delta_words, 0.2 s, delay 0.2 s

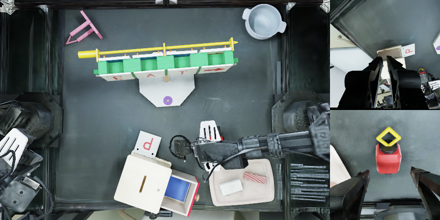R 163 808 -77, 30 95 2, -8 0 100, 55. L -315 564 -100, 23 96 -15, 54 0 84, 5. Camera 862, -1 100 4, 100 1 0

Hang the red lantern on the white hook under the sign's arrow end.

R right 5 down 18 tipright 1 open 1 L left 1 down 7 near 3 tipaway 1 tipleft 2 close 1
